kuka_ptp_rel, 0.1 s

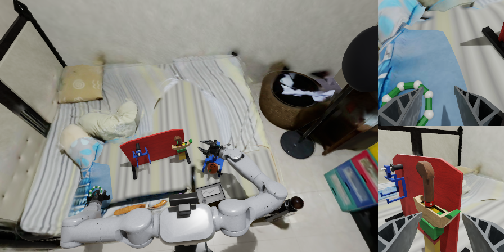R joints -55 -26 31 -92 62 -9 28, 493 -129 366, 56 80 -19, 82 -58 -1, 45. L joints 36 -3 34 -76 -89 -30 -1, 313 586 160, 77 13 -63, 1 -98 -19, 35. Camera -106 -20 1524, 55 -4 -84, -10 -99 -2

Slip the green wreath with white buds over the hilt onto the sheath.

R: GRIP(46.4)
L: PTP_REL {A1 0.93, A2 -0.89, A3 0.45, A4 1.55, A5 -2.15, A6 -1.35, A7 -1.59}
L: GRIP(31.6)
